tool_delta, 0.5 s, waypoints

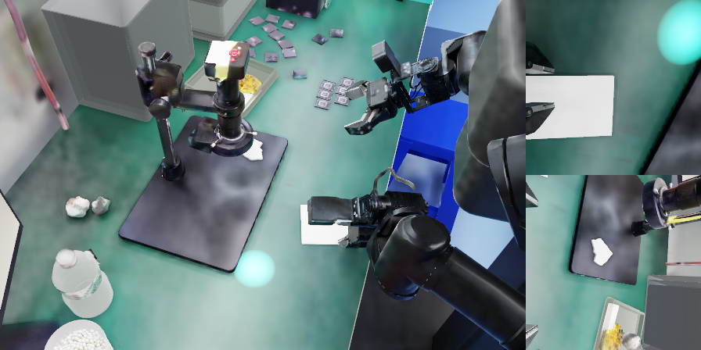R 188 763 789, -82 56 9, 12 1 99, 107. L 180 833 519, -21 92 34, 2 -34 94, 31. Camera 889, 1 78 63, 100 -1 0

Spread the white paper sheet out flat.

L500491530500500499488
